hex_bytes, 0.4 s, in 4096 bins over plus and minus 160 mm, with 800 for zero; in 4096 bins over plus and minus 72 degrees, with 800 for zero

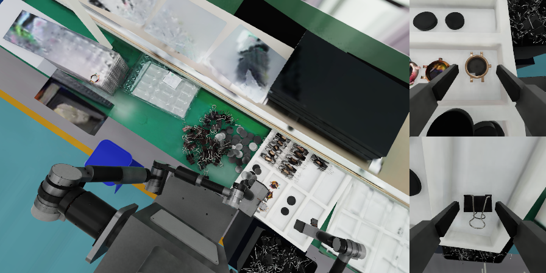R 460 1153 -244, -1 100 -1, 91 1 -41, 51. L 262 1146 -146, 47 81 -35, -60 0 -80, 53. Camera 1190, -1 99 17, 100 1 0

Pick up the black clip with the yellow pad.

8805D354486A8796996326A98373FF78D7B98DD5C9
